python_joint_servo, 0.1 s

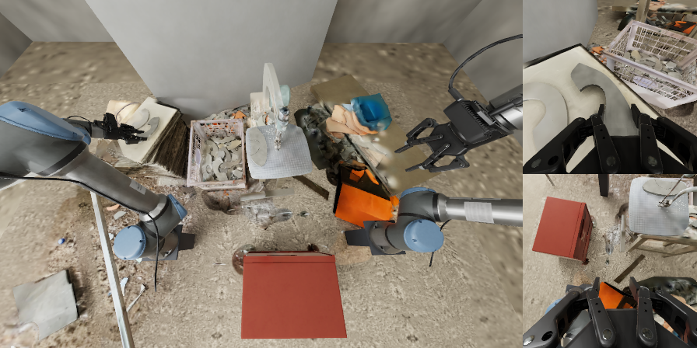R joints -28 -55 -100 -99 102 -37, 200 -339 757, -6 34 -94, 99 17 0, 54. L joints -41 -115 -105 -67 48 114, 573 739 379, 37 -60 -71, -86 -52 0, 49. Camera -4 80 1154, 39 -2 -92, -2 -100 1
right.servo_j([-0.488, -0.958, -1.748, -1.724, 1.785, -0.638])
right.gripper.move(0.054)
left.servo_j([-0.713, -2.011, -1.835, -1.164, 0.834, 1.988])
left.gripper.move(0.049)

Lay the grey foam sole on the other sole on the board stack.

left.servo_j([-0.712, -2.024, -1.838, -1.151, 0.833, 1.988])
left.gripper.move(0.010)
